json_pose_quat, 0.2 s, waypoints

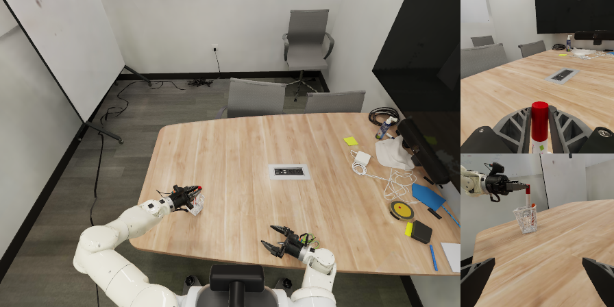R 362 -147 98, 50 86 -12, 83 -52 -19, 89. L 552 196 191, 64 -73 -24, -76 -65 -5, 17. Camera -84 2 1196, 66 3 -75, 3 -100 -2
{"right": {"position": [0.362, -0.147, 0.098], "rotation": [0.383, -0.683, -0.307, -0.540], "gripper": 0.089}, "left": {"position": [0.552, 0.196, 0.191], "rotation": [0.237, 0.708, -0.343, 0.570], "gripper": 0.017}}

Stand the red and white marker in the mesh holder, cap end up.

{"left": {"position": [0.552, 0.199, 0.147], "rotation": [0.234, 0.713, -0.343, 0.565], "gripper": 0.000}}
